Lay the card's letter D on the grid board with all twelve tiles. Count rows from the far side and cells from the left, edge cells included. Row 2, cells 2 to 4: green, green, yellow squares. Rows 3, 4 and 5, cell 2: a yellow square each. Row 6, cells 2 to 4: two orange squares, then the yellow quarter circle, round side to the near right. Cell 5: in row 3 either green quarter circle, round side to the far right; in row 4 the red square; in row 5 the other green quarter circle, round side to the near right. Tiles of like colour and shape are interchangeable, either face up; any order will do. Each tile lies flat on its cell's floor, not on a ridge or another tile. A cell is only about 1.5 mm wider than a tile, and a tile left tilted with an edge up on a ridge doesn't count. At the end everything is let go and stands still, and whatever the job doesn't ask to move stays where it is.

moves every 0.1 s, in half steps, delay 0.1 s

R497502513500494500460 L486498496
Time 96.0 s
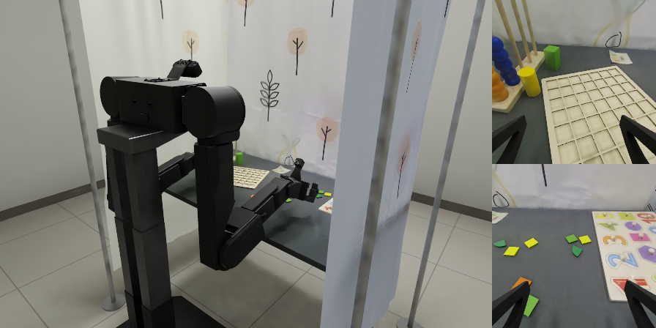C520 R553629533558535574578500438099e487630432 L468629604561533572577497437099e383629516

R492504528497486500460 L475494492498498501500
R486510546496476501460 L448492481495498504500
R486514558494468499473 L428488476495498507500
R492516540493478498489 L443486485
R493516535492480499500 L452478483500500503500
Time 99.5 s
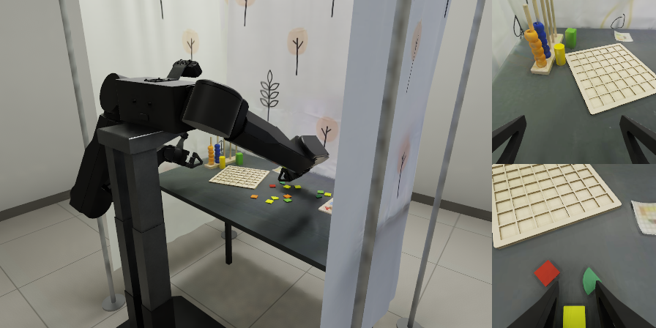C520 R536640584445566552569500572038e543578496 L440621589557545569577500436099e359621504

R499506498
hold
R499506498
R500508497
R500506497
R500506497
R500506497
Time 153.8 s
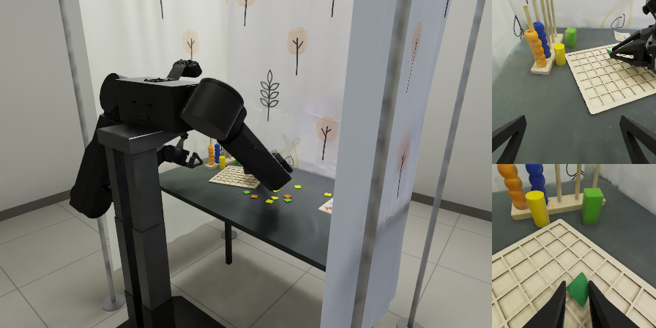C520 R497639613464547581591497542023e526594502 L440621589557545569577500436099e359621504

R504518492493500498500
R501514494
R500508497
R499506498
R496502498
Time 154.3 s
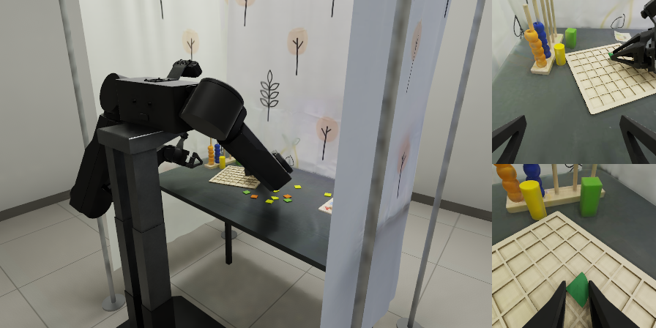C520 R498642612465550579591498541023e526594502 L440621589557545569577500436099e359621504

R496502498
R496500498
R496500498
R496502498
R496502498
R496500498
R496502498
R496500498
R496502498
R496500498
R496502498
R496500498
R496500498
R496500498
hold
R496500498
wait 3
R500506497496498498500
R501510494492498496500
R503508495493500498500
R500504497494500499500
R503504497493500498500
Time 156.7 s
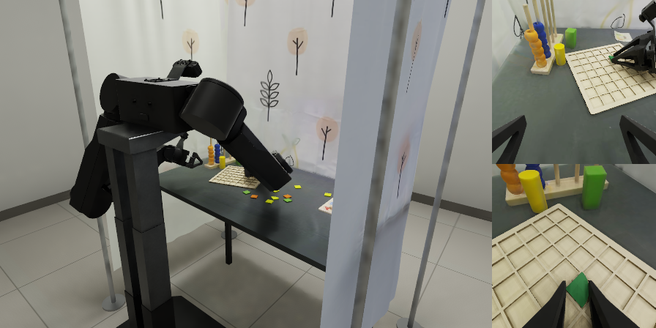C520 R498644611465554577591499542023e526594502 L440621589557545569577500436099e359621504

hold
hold
hold
hold
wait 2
R500502500500500500514
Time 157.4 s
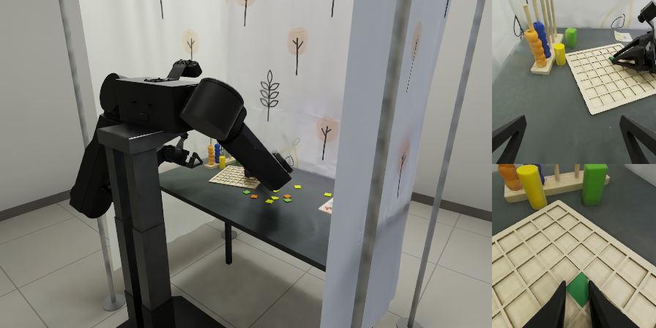C520 R498644611465556575591500542023e526594502 L440621589557545569577500436099e359621504

R500502500500500500507
hold
hold
hold
hold
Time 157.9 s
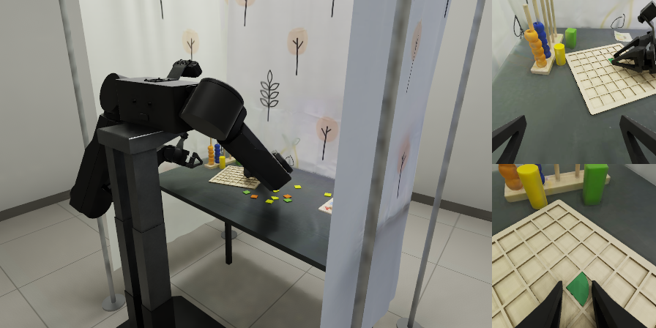C520 R498645611465556575591500542030e526594502 L440621589557545569577500436099e359621504

hold
R497496503504500499500
R497490505508500501500
R494482508513498503508
R495480509513498503508
R498480510513498503505
R496476511515498503500
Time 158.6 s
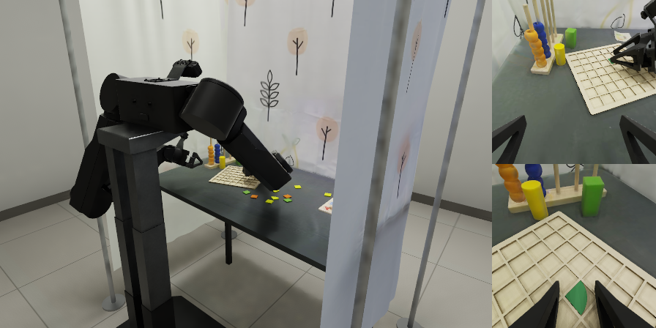C520 R498641612464548580591499542037e526594501 L440621589557545569577500436099e359621504

R529476504517506504500
R560476497517514504500
R555486494511512501500
R565496485504514499500
R564494483503514500500
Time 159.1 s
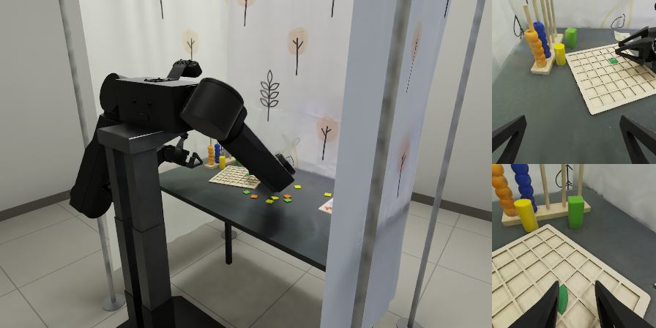C520 R505638613467539586593496537037e529595499 L440621589557545569577500436099e359621504

R570488481504516502500
R582492476503518500500
R579492473501518502500
R573490475501516502500
R570488475503516500500
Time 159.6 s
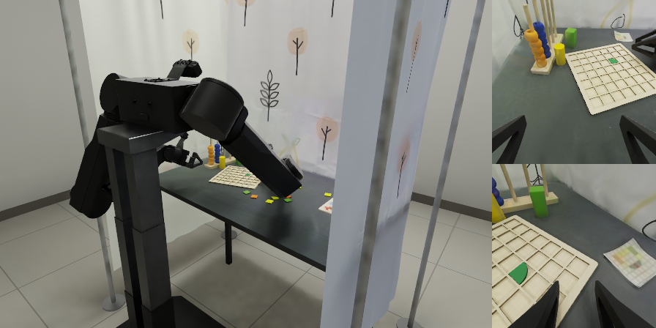C520 R522639608479539590597496524037e534596492 L440621589557545569577500436099e359621504

R573488473503516500500
R571490469501516502500
R577492467500518500500
R573488465500516500500
R570488465500516500500
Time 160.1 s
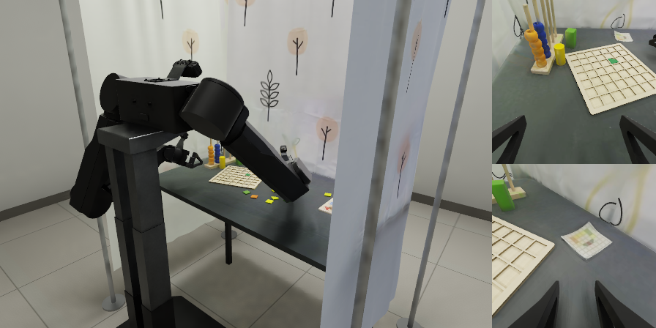C520 R539639602492541591599495511037e538596484 L440621589557545569577500436099e359621504

R570488465499516498500
R567488462497516500500
R567486462498516501500
R568488459498516501500
R568488456497516500500
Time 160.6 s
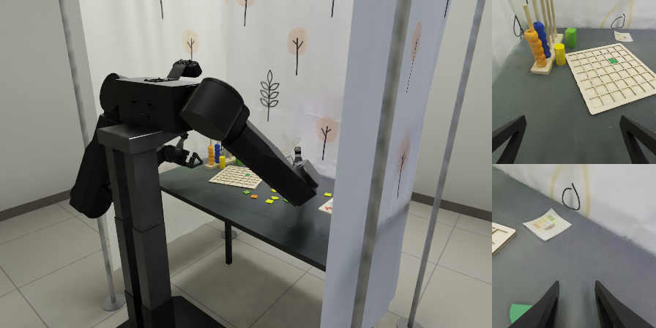C520 R555638593505545589600495497037e543596476 L440621589557545569577500436099e359621504

R565488456497516500500
R564488455497516500500
R562488453496516501500
R561488452494516499500
R561486449494516499500
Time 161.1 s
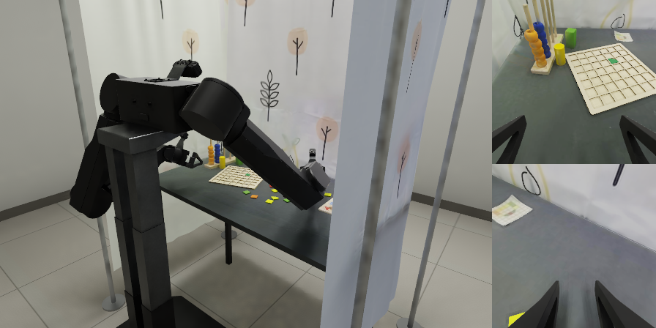C520 R571639583517551584598494484037e546595469 L440621589557545569577500436099e359621504

R554486450494514502500
R548488455494512502500
R536488468498510501500
R524494472495508504500
R514500473491506505500
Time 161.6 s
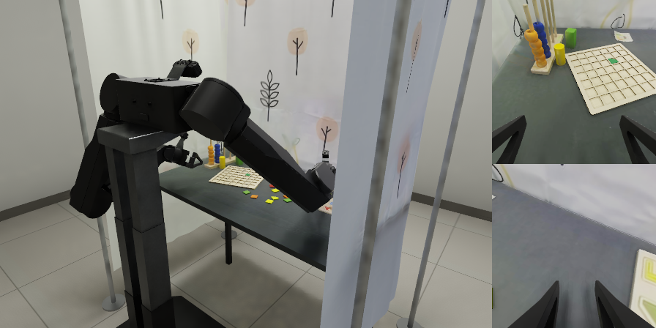C520 R582639573525558578596494474037e549593462 L440621589557545569577500436099e359621504

R515498474493506504500
R515496477494504502500
R512496480497504503500
R510494484497504503500
R506496485495502504500
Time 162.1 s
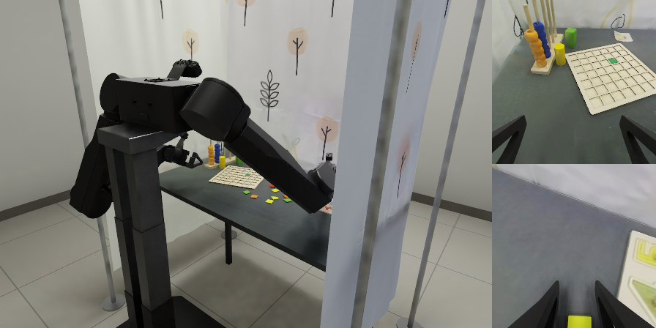C520 R584642568525565572595495471037e550593461 L440621589557545569577500436099e359621504

R503496487495502504500
R504498489495502504500
R504494492
R506490495
R506490495
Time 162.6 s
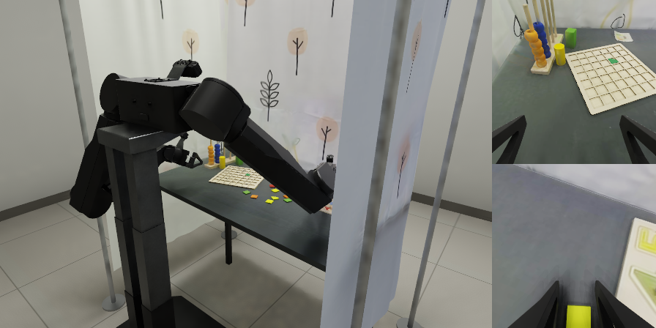C520 R584644566524570568595497470037e550593460 L440621589557545569577500436099e359621504

R506490495
R506490495
R506490495
R506490495
R505492496
R500494500
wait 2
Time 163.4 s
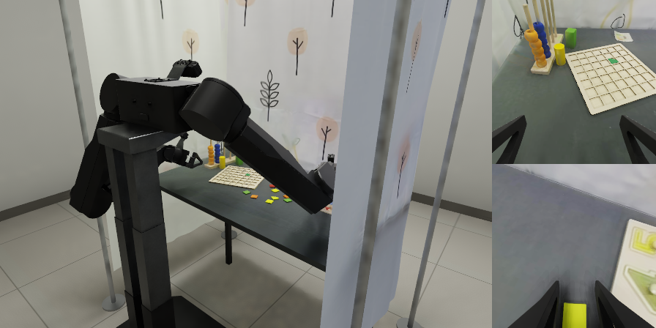C520 R584643565524569568595497470037e550593459 L440621589557545569577500436099e359621504

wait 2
R497508490493502504500
R492514481488504507500
R493512485492502506500
R494508490494500505500
R499506490493502504500
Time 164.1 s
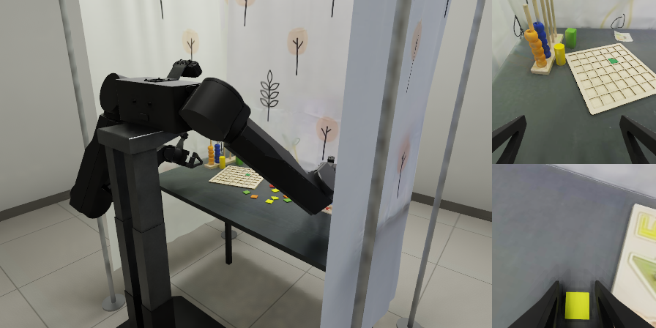C520 R583645562522574563595499468037e550593459 L440621589557545569577500436099e359621504

R499504493494502502500
R499504493495502504500
R498506491494502505500
R501504494496502501480
R502500499499500498480
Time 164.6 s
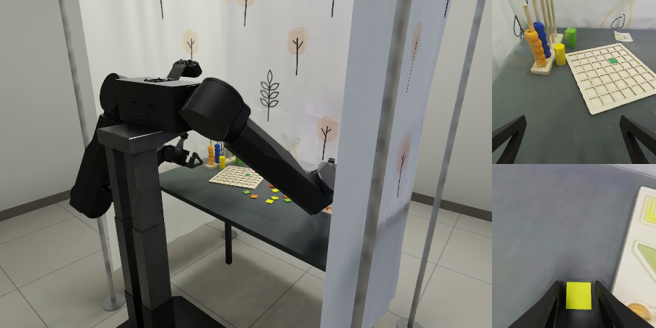C520 R582647560520578559594501467033e550593458 L440621589557545569577500436099e359621504

R500500500500500500489
R502500499500500500494
R500500500500500500494
R502502499499500498494
R504494507505498496504
R506488516510498494500
R508476525519496489500
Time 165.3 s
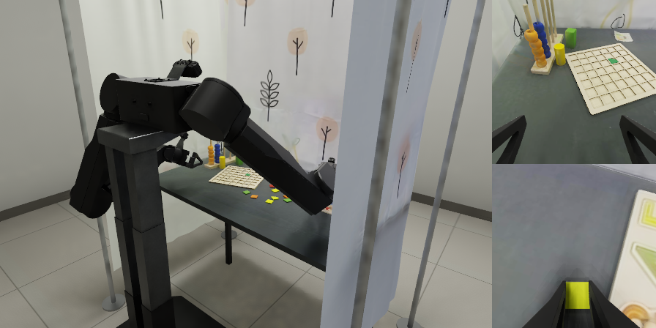C520 R582646561520577561594501467023e550593458 L440621589557545569577500436099e359621504

R508468535526494484500
R488468541526488484500
R466468549525484487500
R469484534515488493500
R450498531505484496500
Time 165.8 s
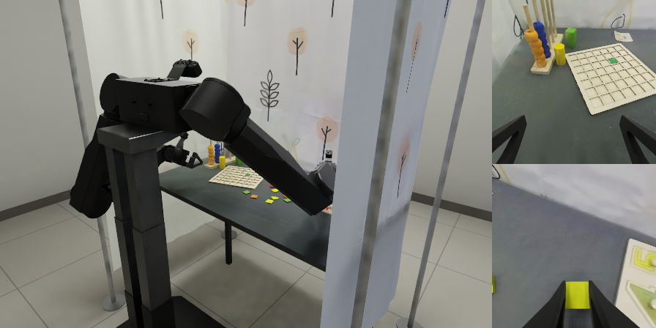C520 R582637569524559577596497473023e550593458 L440621589557545569577500436099e359621504

R430502535503480497500
R415500542503476497500
R407506541502474499500
R409506537502474499500
R415504532502476499500
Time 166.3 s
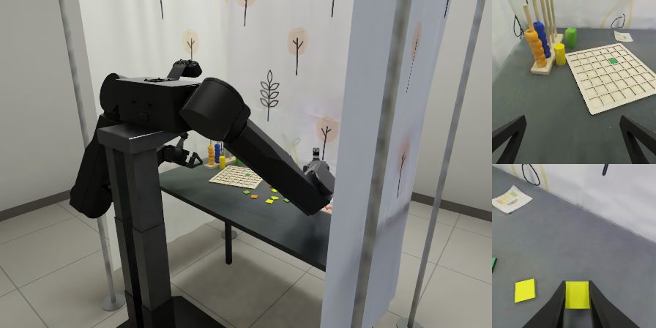C520 R569636575512556582599496488023e549595461 L440621589557545569577500436099e359621504

R412504529500476497500
R409504529500474497500
R405504527502474499500
R410502523502474499500
R407502520502474499500
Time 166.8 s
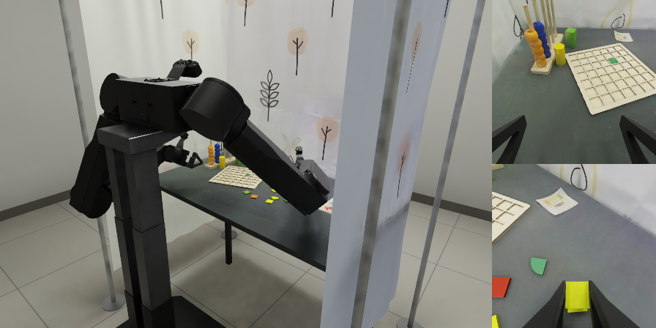C520 R550636580496555584600495507023e547596464 L440621589557545569577500436099e359621504

R410502520502476499500
R406502516502474499500
R405502514502474499500
R410502510502474499500
R407502507502474499500
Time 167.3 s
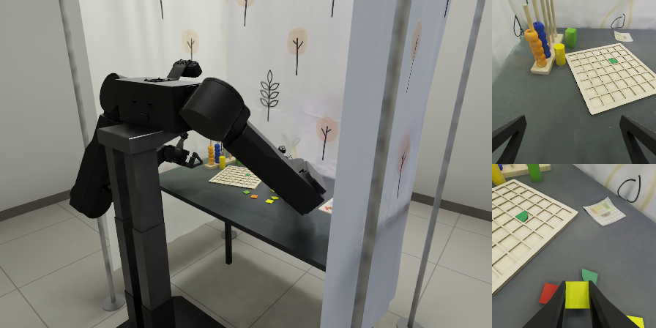C520 R532636583480554582596495527023e545597468 L440621589557545569577500436099e359621504

R407502504500474497500
R406502503500474497500
R406502500502474499500
R407502497502474499500
R410502495500474497500
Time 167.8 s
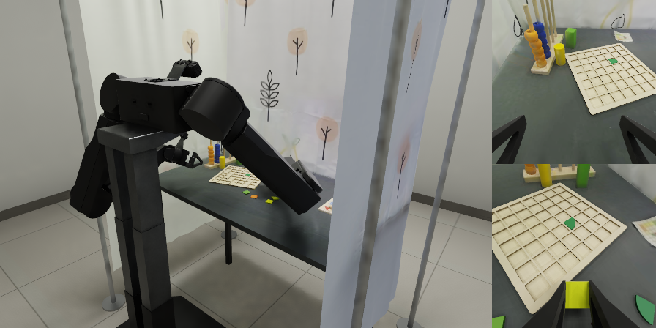C520 R513636583465554577589494545023e543598471 L440621589557545569577500436099e359621504

R409502490499474498500
R407500489500474497500
R409500487500474497500
R408502483499472498500
R410502479500472500500
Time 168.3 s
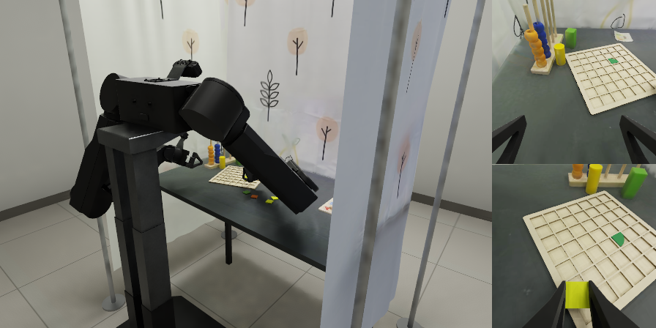C520 R494637579451555568578493562023e541599474 L440621589557545569577500436099e359621504

R417500481500474497500e480512517
R444500489500484497500e483512511
R453506487497488497500
R462514480492486491500
R461514478489486491500
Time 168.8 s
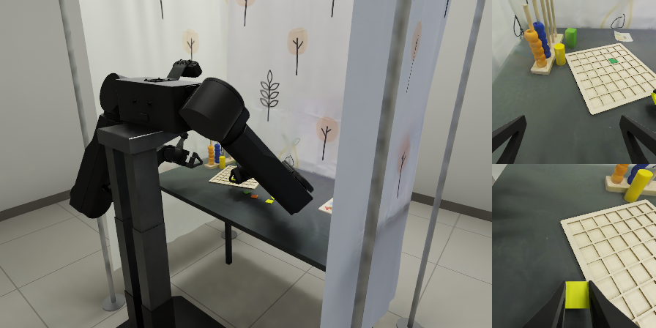C520 R481638575443558558568493573023e538601477 L440621589557545569577500436099e359621504

R462508485492488494500
R474504491495492494500
R488508492494496492500
R494510492492498494500
R495510494492498494500
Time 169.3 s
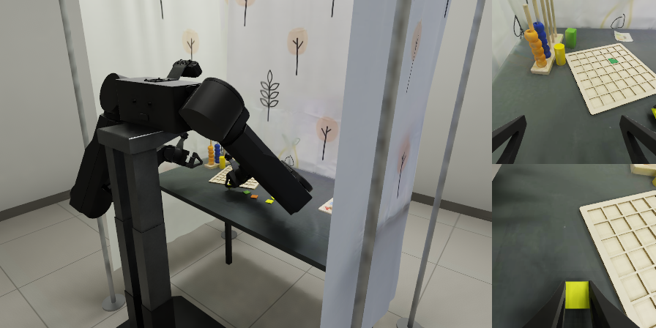C520 R478642570444567550564495577023e538601478 L440621589557545569577500436099e359621504

R496508495495498494500
R499506498495498494500
R500506497494498492500
R500502500498498494500
R495498504
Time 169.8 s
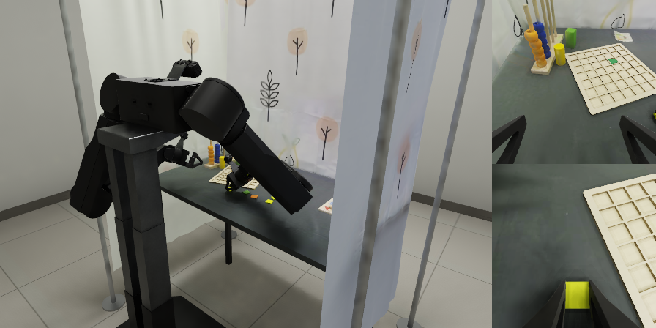C520 R479645568448572546564497577023e538600478 L440621589557545569577500436099e359621504

R495498504
R495498504
R495498504
R495498504
R495498504
R497498505
R495498504
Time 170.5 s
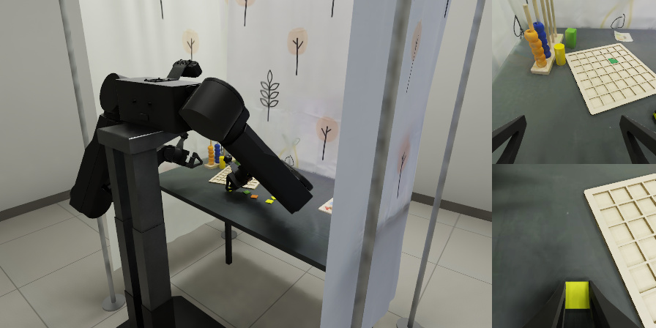C520 R478645568448573545563497577023e538600479 L440621589557545569577500436099e359621504

R497498503
R496500501
R497500503
R496500501
R497500503
R497500503
R496500501
R496500501
R496500501
R496500501
R496500501
R497500503
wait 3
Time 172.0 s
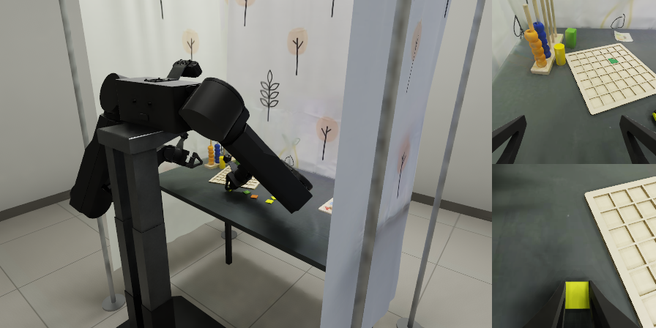C520 R478644569448572545563497578023e538600479 L440621589557545569577500436099e359621504

hold
R504504499496502498500
R505506496493502498500
R505504496493502498500
R505504496493504498500
R503502497497502500514
R500500497498500501511
